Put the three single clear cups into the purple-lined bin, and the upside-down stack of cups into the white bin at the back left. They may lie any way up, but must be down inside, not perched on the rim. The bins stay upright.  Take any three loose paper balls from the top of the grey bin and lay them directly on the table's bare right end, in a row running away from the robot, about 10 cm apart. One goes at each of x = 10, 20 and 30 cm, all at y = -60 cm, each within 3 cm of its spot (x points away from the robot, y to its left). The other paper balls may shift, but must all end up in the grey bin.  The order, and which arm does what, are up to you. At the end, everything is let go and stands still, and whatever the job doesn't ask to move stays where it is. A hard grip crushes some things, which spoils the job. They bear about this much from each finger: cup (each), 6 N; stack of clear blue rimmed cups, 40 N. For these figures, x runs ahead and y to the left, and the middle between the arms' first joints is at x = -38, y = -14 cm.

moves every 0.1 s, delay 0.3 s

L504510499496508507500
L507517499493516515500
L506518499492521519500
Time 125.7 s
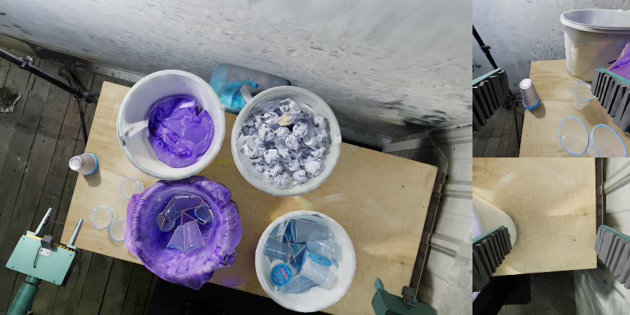C588 R610778171508596527594501466080e610757107 L385778222529538588595502468080e340757089

L506516499492522519500
L505514500492522519500
L505513501491522520500e451470590
L504511502492522520500e464466593
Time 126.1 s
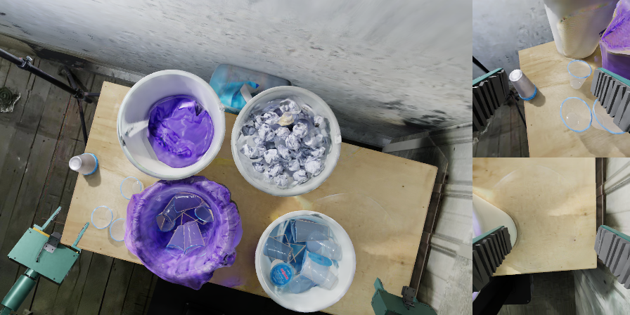C588 R610778171508596527594501467080e610757107 L388786220539554574583515446080e317753108

L503510503492522519500
L503510503492522519500
L503509503492521519500
L504509503492521518500
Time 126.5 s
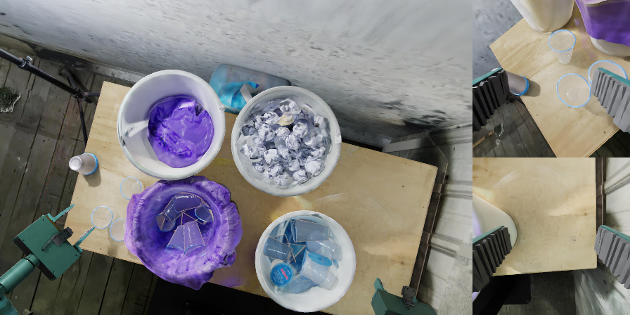C588 R610778171508596527594501467080e610757107 L391794218542575551555524420080e300742142

L505509504492521518500
L505509504493521518500
L506510503492521517500
L507513502492520517500
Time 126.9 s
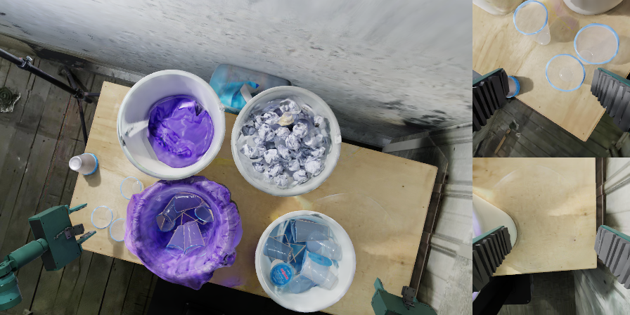C588 R610778171508596527594501467080e610757107 L392800216532591526519521404080e304735171

L507514502492520517500e549513532
L507517502494516513500
L507519502496511509500
L503511502499505505500
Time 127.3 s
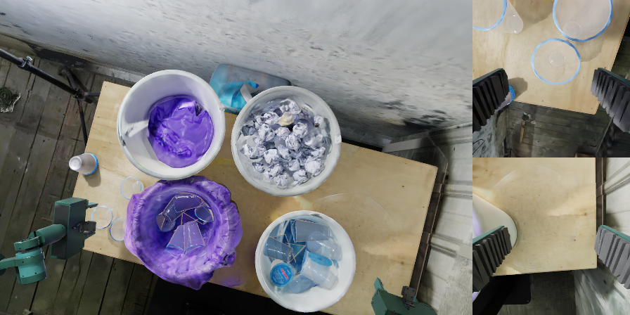C588 R610778171508596527594501467080e610757107 L393806216514599508488510401080e318737186

L502500503
L500497503
L499498504
L499498504
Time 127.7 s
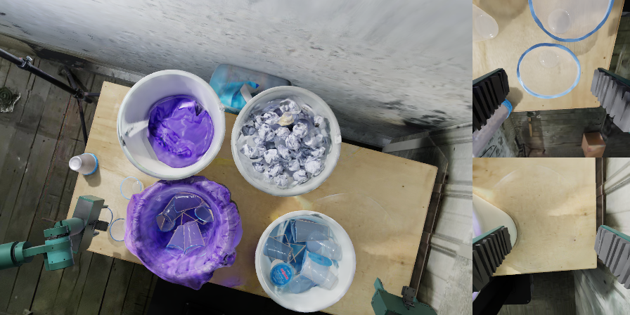C588 R610778171508596527594501467080e610757107 L396815214500600499470499405080e331741192

L499497504
L500498502
hold
hold
hold
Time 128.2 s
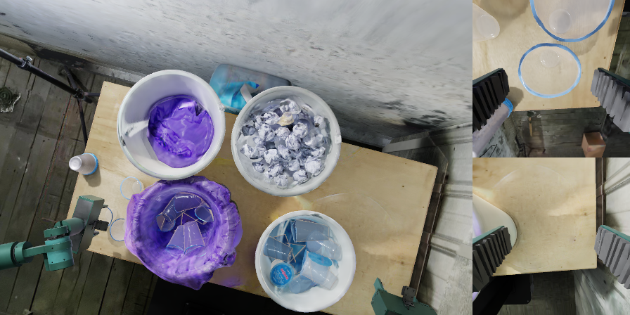C588 R610778171508596527594501467080e610757107 L396814215500600499470499405080e331742192

L500511501500499500500
L499521501500497500500
L499522500
L500520499
L500511499500500500487
L500503499500500500487
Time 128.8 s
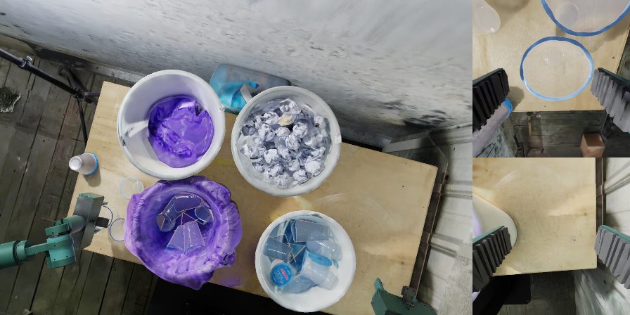C588 R610778171508596527594501467080e610757107 L395819216500600500473500404080e331742191

L500500500500500500493
hold
hold
hold
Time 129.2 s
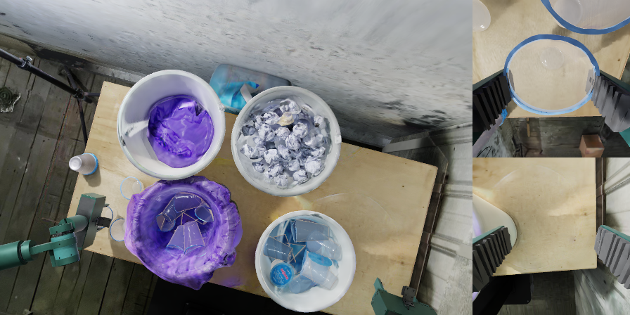C588 R610778171508596527594501467080e610757107 L395823216500600500473500404069e331744190

L500489500
L500477500
L501473501
L500474501
L500485500
L500496500
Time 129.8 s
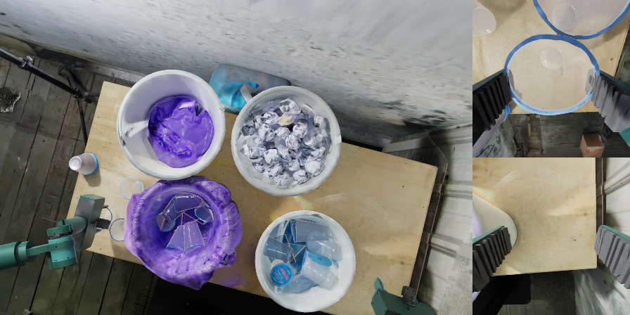C588 R610778171508596527594501467080e610757107 L395817215500600500472500404069e331743191

hold
hold
L500486500
L500472500
